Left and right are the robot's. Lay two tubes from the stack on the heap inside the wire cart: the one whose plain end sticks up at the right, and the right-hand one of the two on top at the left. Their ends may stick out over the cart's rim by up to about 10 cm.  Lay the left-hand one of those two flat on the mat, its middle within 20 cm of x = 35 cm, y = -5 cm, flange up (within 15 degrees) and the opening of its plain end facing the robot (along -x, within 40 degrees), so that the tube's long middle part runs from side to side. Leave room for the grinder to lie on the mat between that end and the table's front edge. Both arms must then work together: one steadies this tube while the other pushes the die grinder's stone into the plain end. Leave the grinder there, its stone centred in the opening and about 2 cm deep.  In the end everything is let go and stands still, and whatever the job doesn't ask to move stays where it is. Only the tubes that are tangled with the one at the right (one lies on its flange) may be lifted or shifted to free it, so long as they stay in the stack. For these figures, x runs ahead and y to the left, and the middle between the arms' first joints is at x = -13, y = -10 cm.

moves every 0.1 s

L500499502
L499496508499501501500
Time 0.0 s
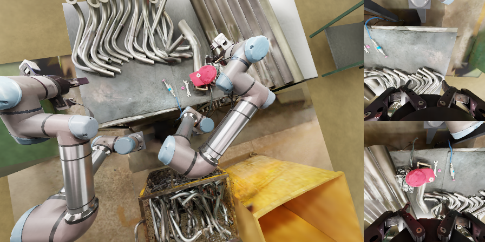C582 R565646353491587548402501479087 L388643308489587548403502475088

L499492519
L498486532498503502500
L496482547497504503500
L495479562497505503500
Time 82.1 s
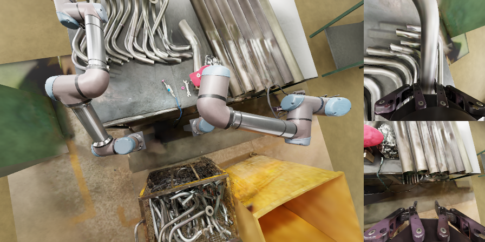C582 R683662287522596519596475514052 L346700433470594518408467520040

L629516477491542489490
L606513479493535491490
L619515467493540489490
L629517454493545488490
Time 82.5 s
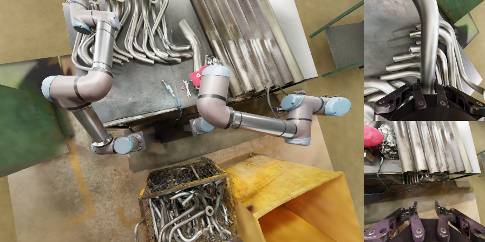C582 R683662287522596519596475514052 L373704429484597519417477550040

L604514460494536490490
L617516446494542489490
L622518432494545488490
L597514442496536490490
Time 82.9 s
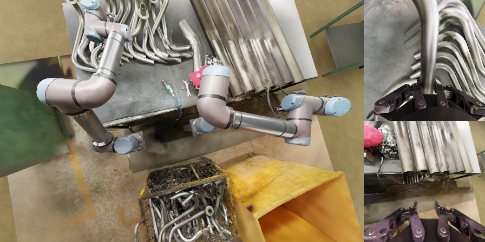C582 R683662287522596519596475514052 L405709415501599515440488579040

L603515430496540489490
L601516421497541488490
L579512435498533490490
L578513429498533489490
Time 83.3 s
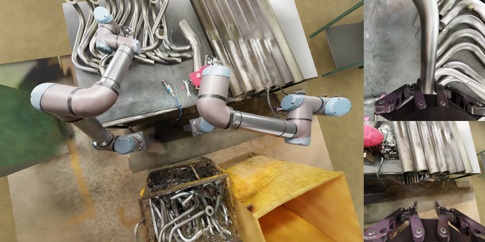C582 R683662287522596519596475514052 L428713398514598510468495595040

L570512429499531490490
L563511432499529490490
L550508444499523492490
L533505461500516495490
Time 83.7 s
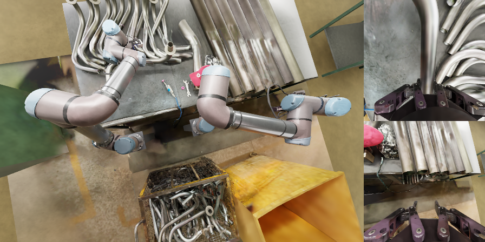C582 R683662287522596519596475514052 L443716383524597504490498600040

L520502476500509497490
L510501487500505498490
L505500494
L503499497
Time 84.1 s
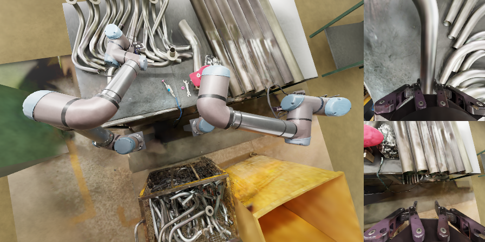C582 R683662287522596519596475514052 L446717378526597503496498600040

L502499499
hold
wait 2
L500516503
L499551507
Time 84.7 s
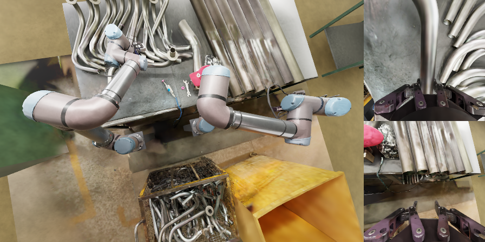C582 R683662287522596519596475514052 L447717378526596503497498600040

L498586510
L496596508
L496577505
L496552502
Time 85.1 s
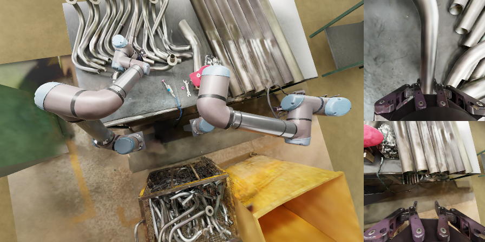C582 R683662287522596519596475514052 L447736380526596503497498600040

L497530501
L498516500
L498509500
L498504500
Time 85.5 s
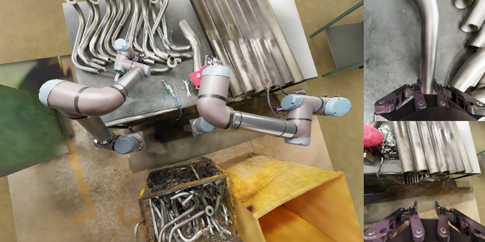C582 R683662287522596519596475514052 L446742381526596503497498600040

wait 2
L500498500
L500498500
L500499500
L501500500
hold
L501500501
L501501501
hold
L501502501
L501503500
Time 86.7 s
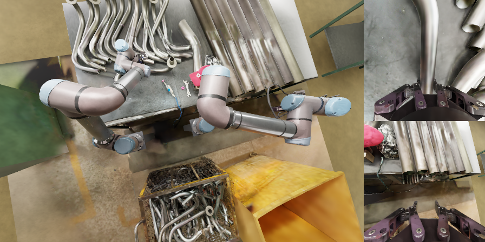C582 R683662287522596519596475514052 L446743381526597503496498600040

L501503500
L500503500
L500504499
L500504499
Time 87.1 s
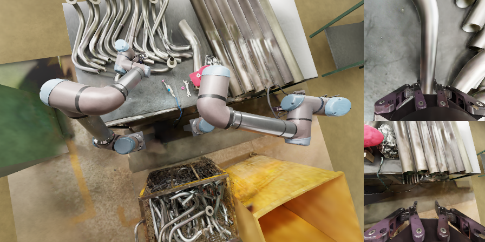C582 R683662287522596519596475514052 L446743381526597503496498600040

L500504499
L500504499
L500503499
L500504499
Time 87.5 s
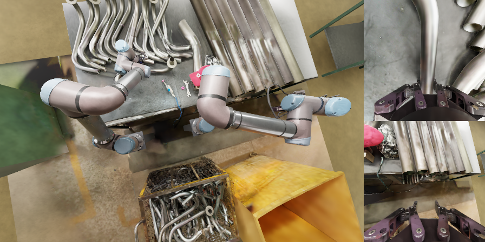C582 R683662287522596519596475514052 L446744381526597503496498600040

L500504499
L500503499
L500504499
L500504499
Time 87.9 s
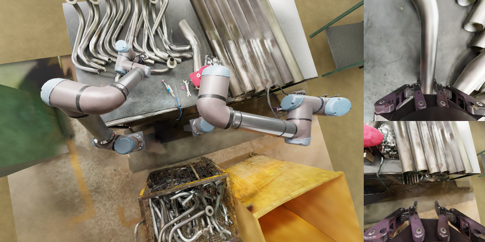C582 R683662287522596519596475514052 L446744381526597503496498600040

L500503499
L500504499
L500504499
L500503499
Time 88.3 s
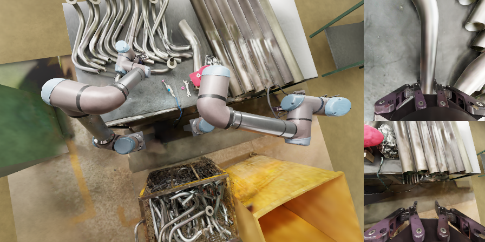C582 R683662287522596519596475514052 L446745381526596503496498600040

L500504499
L500504499
L500504499
L500505499
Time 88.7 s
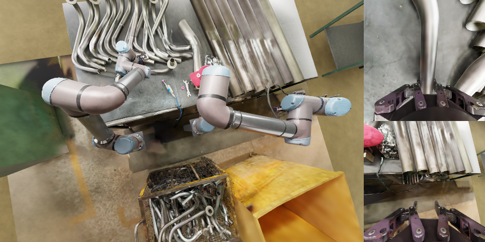C582 R683662287522596519596475514052 L446746381526596503496498600040

L500505499
L500505499
L500505499
L500506499
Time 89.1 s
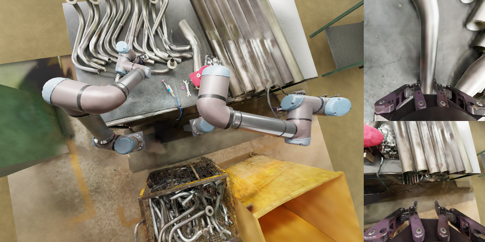C582 R683662287522596519596475514052 L446746381526596503496498600040

L500506499
L500507498
L500507498
L500500500
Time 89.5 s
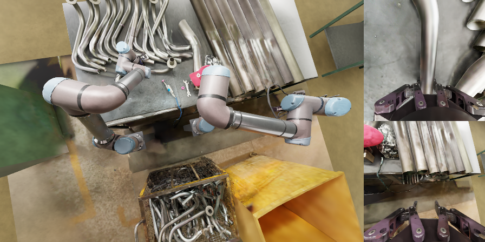C582 R683662287522596519596475514052 L446747381526596503496497600040

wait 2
L499498499
L499498498
L499498498
L499498498500500500521
L499497499500500500521
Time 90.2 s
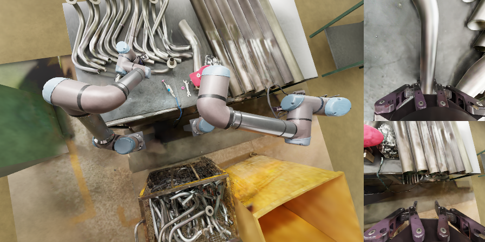C582 R683662287522596519596475514052 L446747381526596503496498600040

L499497500501500500521
L499497500501500500521
L498493499500500500520
L496491498
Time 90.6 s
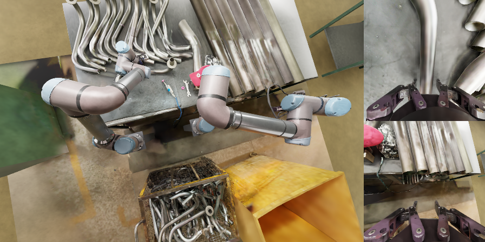C582 R683662287522596519596475514052 L446745381526596504496497600061

L494482498
L492475498
L491467499
L491462499
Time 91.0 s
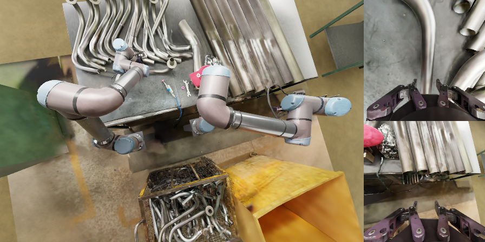C582 R683662287522596519596475514052 L444740381526596503496497600060

L493458499
L495457499
L497467499
L499478499
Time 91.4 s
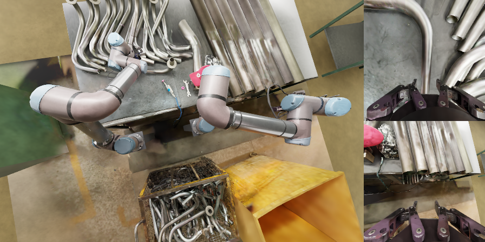C582 R683662287522596519596475514052 L442730380526596503496498600060

L500488500
L500494500
hold
hold
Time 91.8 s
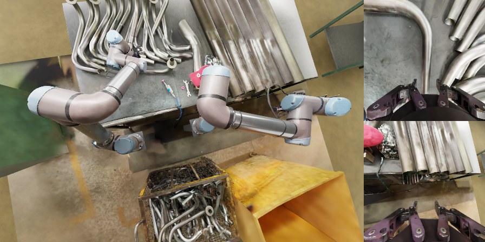C582 R683662287522596519596475514052 L442727380526596503496498600060

L500502500
L500503500
L500503500
L500503500
L500503500
L500502500
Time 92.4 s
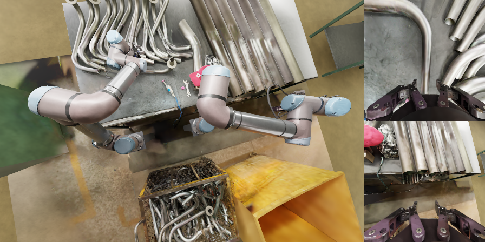C582 R683662287522596519596475514052 L442727380526596503496498600060

hold
hold
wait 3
L506500497500502501500
L523501490501508504500
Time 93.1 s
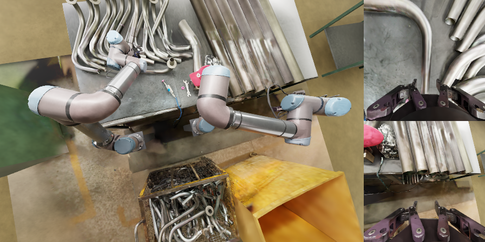C582 R683662287522596519596475514052 L442728380526596503496498600060

L547502478502517508500
L574502464503527512500
L596502449505536517500
L611501435506544520500
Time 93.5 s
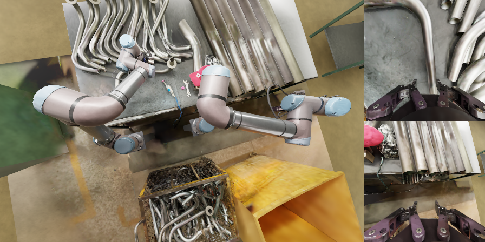C582 R683662287522596519596475514052 L458729373517598501517496599060

L588501446505536516500
L590499438506539517500
L587498432508541518500
L588497426509544519500
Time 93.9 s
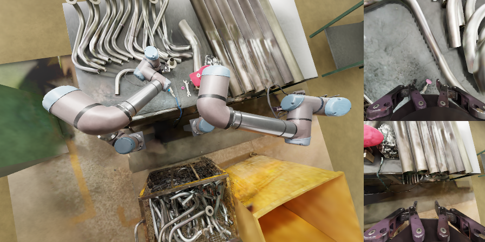C582 R683662287522596519596475514052 L480729358503600502549497587060

L582495425510544518500
L570495432509540516500
L552495447507531512500
L533496464505521508500
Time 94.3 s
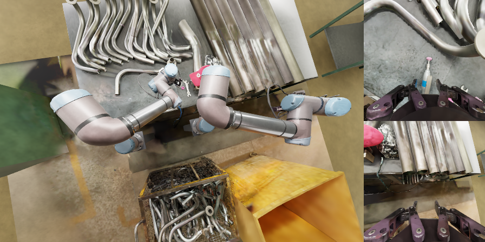C582 R683662287522596519596475514052 L498728341491599511575499566060

L519497479503512505500
L510498489502506502500
L505498495501503501500
L503499497
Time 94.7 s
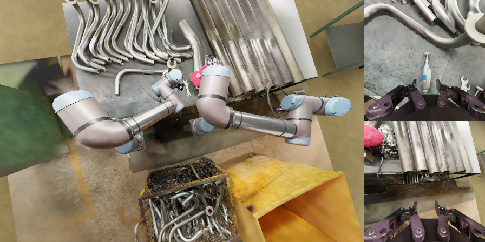C582 R683662287522596519596475514052 L501728338489599513579500561060

L502499499
hold
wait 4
L499506501
L499512502
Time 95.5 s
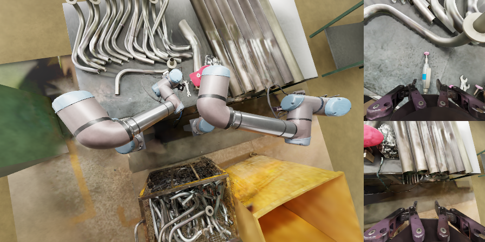C582 R683662287522596519596475514052 L502727337489598514580500560060

L499516503
L498521503
L498523503
L498523503
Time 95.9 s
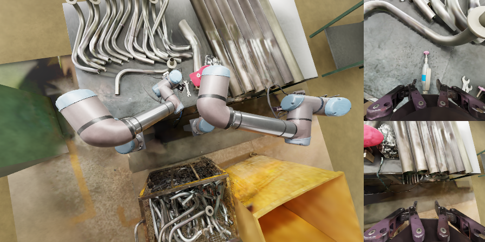C582 R683662287522596519596475514052 L502732338490598514580500560060

L497524503
L497524503
L496524503
L496524503
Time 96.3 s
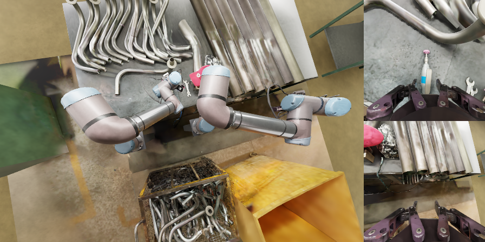C582 R683662287522596519596475514052 L501737339490598514580500560060

L496525503
L497519502
L497517502
L497514502
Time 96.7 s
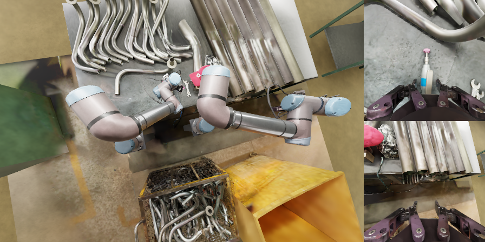C582 R683662287522596519596475514052 L501742340490598514580500560060

L498511501
L498509501
L498506501500500500460
L498504500500500500460
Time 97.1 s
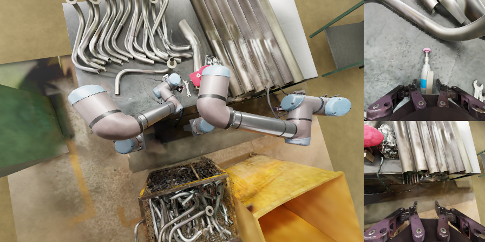C582 R683662287522596519596475514052 L500744340490598514580500560060

L498503500500500500460
L499502500
L499502500500500500460
L499501500500500500466
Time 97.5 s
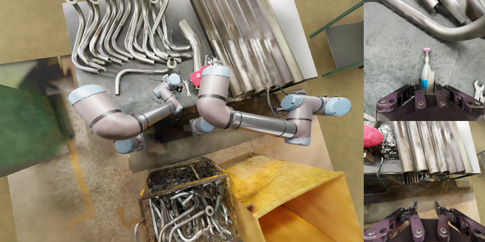C582 R683662287522596519596475514052 L500744340490598514580500560033

L500501500500500500468
L500501500500500500468
L500501500500500500468
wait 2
L500500500
hold
L499496498
L497491496
L496487494
L497487494
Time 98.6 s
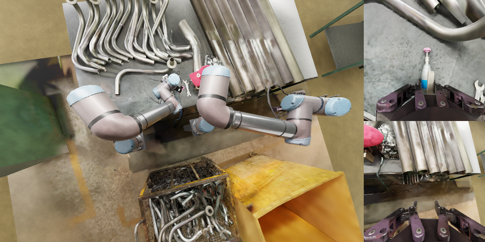C582 R683662287522596519596475514052 L499743339490598514580500560033

L499490496
L500493497
L500496498
L501497499
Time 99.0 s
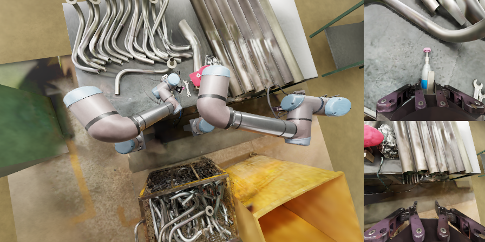C582 R683662287522596519596475514052 L499741338490598514580500560033

L501498499
L501498499
hold
hold
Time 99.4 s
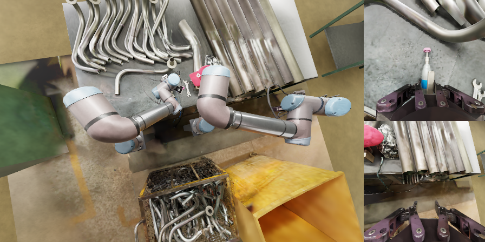C582 R683662287522596519596475514052 L499741338490598514580500560033

hold
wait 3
L498492501
L496484502
L492472501
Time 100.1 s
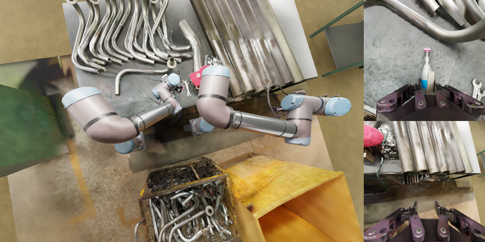C582 R683662287522596519596475514052 L499739338490598514580500560033

L490461500
L491467500
L493475500
L496485501
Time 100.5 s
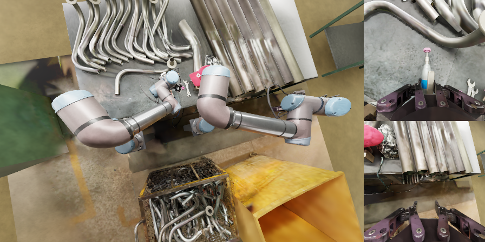C582 R683662287522596519596475514052 L497732338490598514580500560033

L498492501
L499496501
L500498501
hold
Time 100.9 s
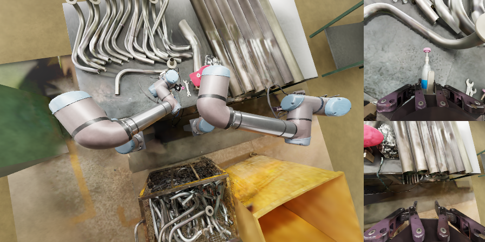C582 R683662287522596519596475514052 L496730338490598514580500560033

hold
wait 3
L497501501
L489500501499501500490
L475499502499503500490
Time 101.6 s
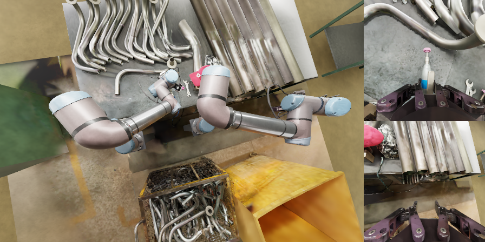C582 R683662287522596519596475514052 L496730338490599514580500560033

L458498503498505500490
L440497502498507500490
L424497500498509500490
L409497497497511499490
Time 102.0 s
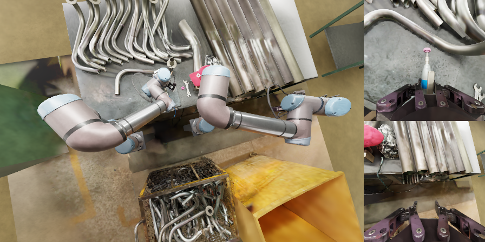C582 R683662287522596519596475514052 L485730339491599513583500556033

L397497491497512499490
L387498485497514499490
L381499476498515499490
L378501467498516499490
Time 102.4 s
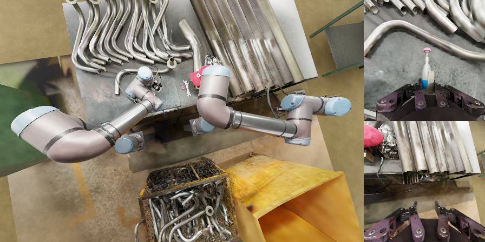C582 R683662287522596519596475514052 L457729337493599512589501546033

L378503458499517498490
L380505449499517498490
L385508441500517499490
L392510435501517499490
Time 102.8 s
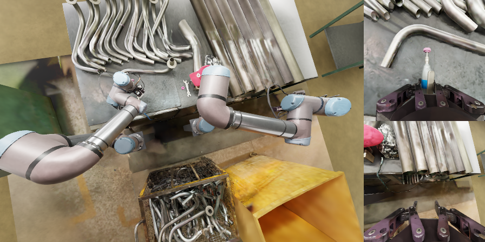C582 R683662287522596519596475514052 L427730326496599512594500533033

L401512430502517499490
L412514427502517500490
L422515427502516500490
L433516429503515501490
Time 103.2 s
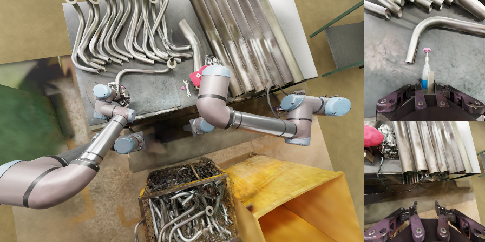C582 R683662287522596519596475514052 L405733310498599514598499519033

L444516433503514501490
L455515439503512501490
L464514446502511501490
L474511456502509501490
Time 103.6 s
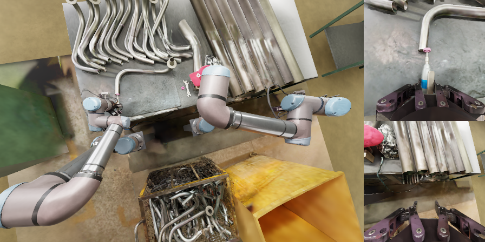C582 R683662287522596519596475514052 L393736295499599516600500509033

L482509468501506501490
L489506479501504500490
L494504488
L497502493
